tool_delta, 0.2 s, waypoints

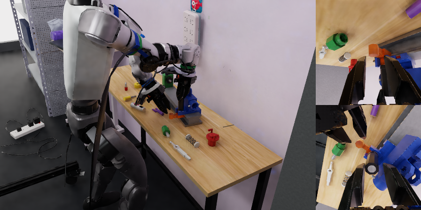R 89 477 927, -15 99 -2, 59 11 80, 28. L 36 525 919, 56 80 -22, 38 -1 93, 27. Camera 585, 0 48 88, 100 0 0

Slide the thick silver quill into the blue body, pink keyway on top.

R499498491503498486501 L502498472497500484499
